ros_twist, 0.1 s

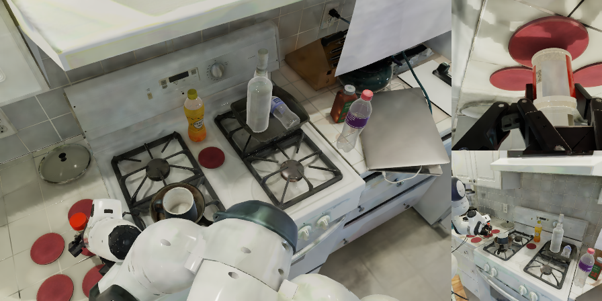R 472 571 58, 49 49 -72, -68 73 3, 45. Camera -4 260 959, 60 -11 -79, -18 -98 0

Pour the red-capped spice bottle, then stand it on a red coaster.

twist: {linear: {x: 0.000, y: 0.000, z: 0.000}, angular: {x: 0.00, y: 0.00, z: 0.00}}
gripper: {position: 0.005}
